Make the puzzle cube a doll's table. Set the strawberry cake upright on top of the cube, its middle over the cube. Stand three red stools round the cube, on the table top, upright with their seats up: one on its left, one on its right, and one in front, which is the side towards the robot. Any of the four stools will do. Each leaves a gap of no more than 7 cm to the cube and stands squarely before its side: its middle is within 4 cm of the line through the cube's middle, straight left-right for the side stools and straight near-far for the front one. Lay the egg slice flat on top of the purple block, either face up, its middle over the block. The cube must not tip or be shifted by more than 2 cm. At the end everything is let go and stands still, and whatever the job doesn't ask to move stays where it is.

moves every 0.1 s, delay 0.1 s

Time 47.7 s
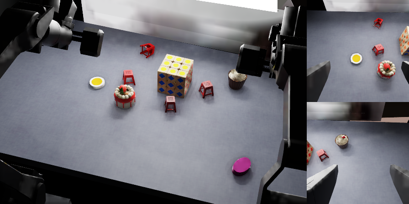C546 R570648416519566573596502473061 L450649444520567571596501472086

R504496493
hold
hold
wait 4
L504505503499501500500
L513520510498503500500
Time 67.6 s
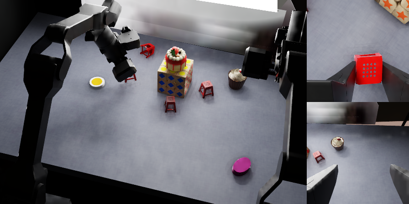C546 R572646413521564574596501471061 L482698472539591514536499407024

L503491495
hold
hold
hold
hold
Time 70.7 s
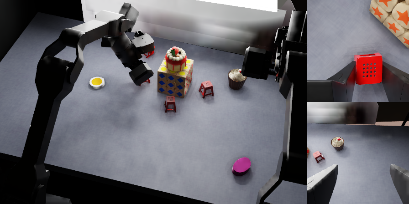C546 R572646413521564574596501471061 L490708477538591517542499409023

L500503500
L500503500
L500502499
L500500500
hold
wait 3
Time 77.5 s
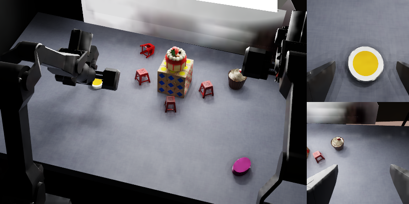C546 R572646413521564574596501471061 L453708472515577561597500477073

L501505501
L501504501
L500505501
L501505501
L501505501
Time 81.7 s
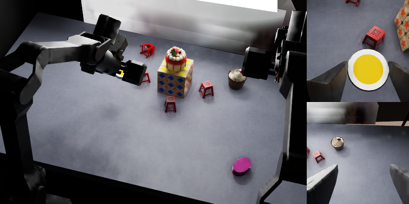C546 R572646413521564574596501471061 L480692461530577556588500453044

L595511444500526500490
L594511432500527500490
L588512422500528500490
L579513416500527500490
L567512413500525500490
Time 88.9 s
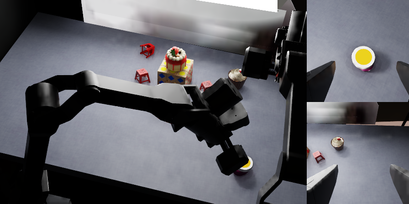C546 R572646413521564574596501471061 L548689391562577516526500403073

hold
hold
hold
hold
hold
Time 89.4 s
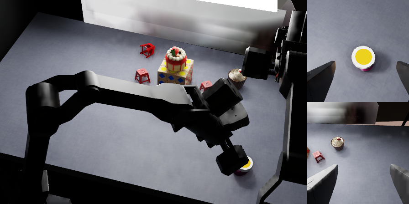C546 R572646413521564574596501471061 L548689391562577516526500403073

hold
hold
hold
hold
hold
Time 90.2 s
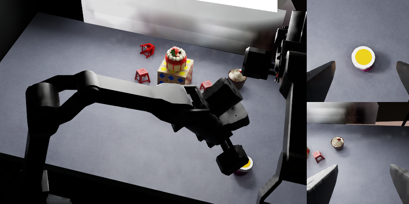C546 R572646413521564574596501471061 L548689391562577516526499403073

hold
hold
hold
hold
hold
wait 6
done
